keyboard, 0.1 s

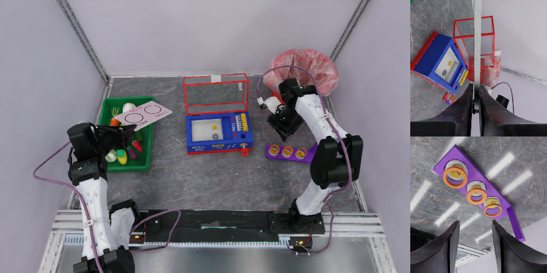R 299 818 465, -2 100 9, 74 -5 68, 40. L -267 680 425, 23 42 88, 11 -91 40, 6. Camera 949, -2 87 49, 100 3 0

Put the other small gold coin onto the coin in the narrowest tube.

R> a9 r1 w2 i1 e1 x1 L> x6
